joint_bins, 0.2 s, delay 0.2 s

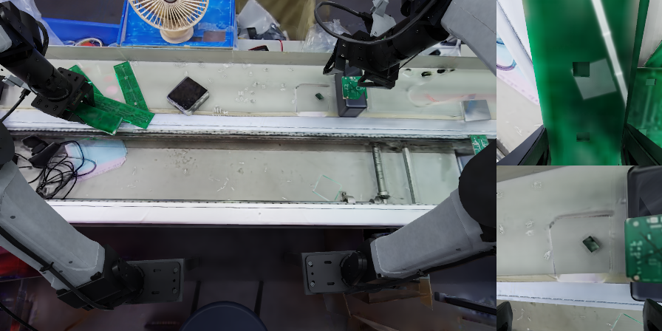R joints -7 105 86 -57 -17 5, 399 -231 240, 26 27 -93, -14 -94 -31, 87. L joints 20 124 93 -59 1 -46, 382 370 142, 0 -1 -100, 92 -40 0, 47. Camera 57 5 682, 31 -4 -95, -4 -100 3

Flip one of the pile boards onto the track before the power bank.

132 113 101 159 106 150 229 133 135 139 124 128 139 110
